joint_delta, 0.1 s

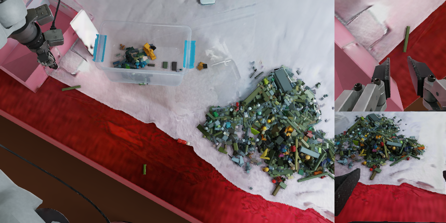R joints -114 78 74 134 19 -31 -40, 305 -335 228, 80 20 -57, 25 -97 1, 100. L joints -50 -16 116 -70 -48 29 55, 394 576 133, 1 -11 -99, -62 -78 8, 22. Camera 125 25 1274, 25 14 -96, 48 -88 0

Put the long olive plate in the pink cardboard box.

L527527502452508437440502
